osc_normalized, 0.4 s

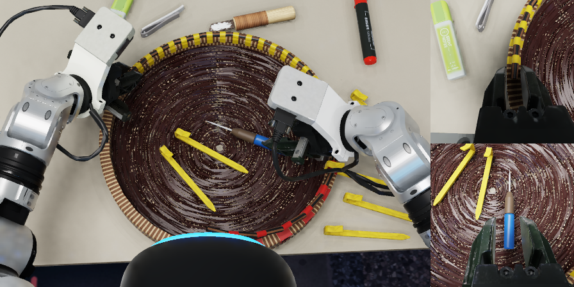R 322 -67 62, 24 71 -66, 94 -34 -3, 25. L 416 124 47, 60 -44 -67, -59 -81 1, 14. Camera -2 0 864, 36 1 -93, 1 -100 -1

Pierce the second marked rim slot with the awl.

[0.009, 0.020, -0.017, -0.013, 0.005, -0.007, 0.39, 0.000, 0.000, 0.000, 0.000, 0.000, 0.000, 1.00]
